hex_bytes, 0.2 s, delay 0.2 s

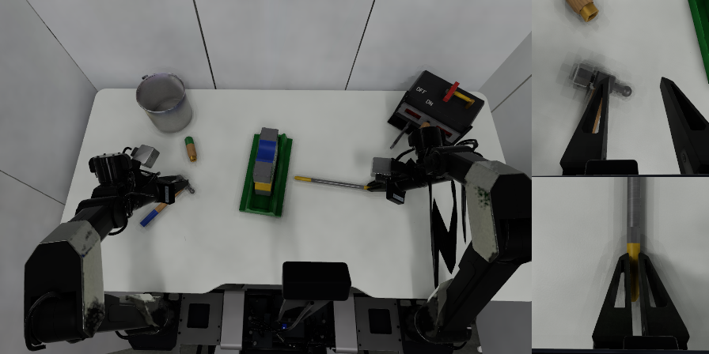R 263 807 310, -57 81 10, 17 0 99, 10. L -231 748 308, 50 67 54, 86 -33 -38, 43. Camera 824, -2 92 39, 100 2 0

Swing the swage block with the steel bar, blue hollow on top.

800800800800800800FFF7A27BE7CF7D985C9678DB
